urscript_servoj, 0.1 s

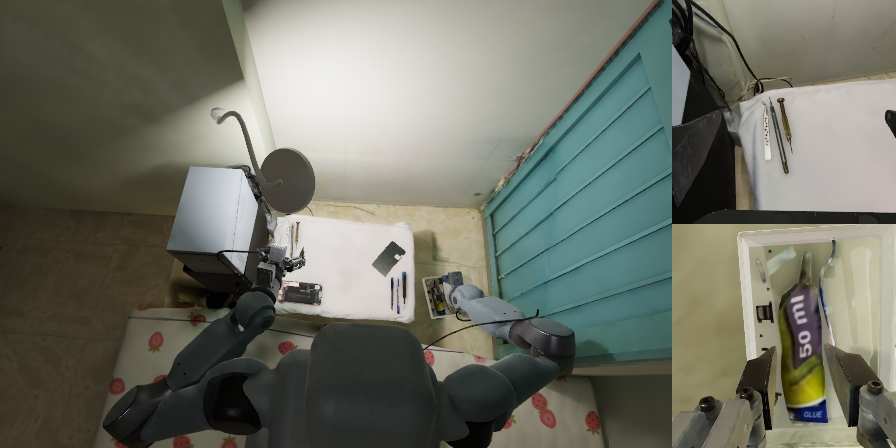R joints -25 39 -65 67 87 -20 8, 386 -374 56, 23 5 -97, 20 -98 0, 33. L joints 85 -38 -19 -138 -60 33 -40, 425 209 472, 82 -12 -56, -16 -99 -2, 101. Camera 35 45 1596, 38 1 -92, 6 -100 1
servoj([-0.4302, 0.6775, -1.1352, 1.1623, 1.5119, -0.3447, 0.1459]) # right
rq_move(172) # right
servoj([1.4769, -0.6689, -0.3356, -2.4111, -1.0450, 0.5820, -0.6966]) # left
rq_move(0) # left

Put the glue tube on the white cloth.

servoj([-0.4398, 0.7066, -1.1377, 1.1145, 1.5057, -0.3309, 0.1258]) # right
rq_move(169) # right
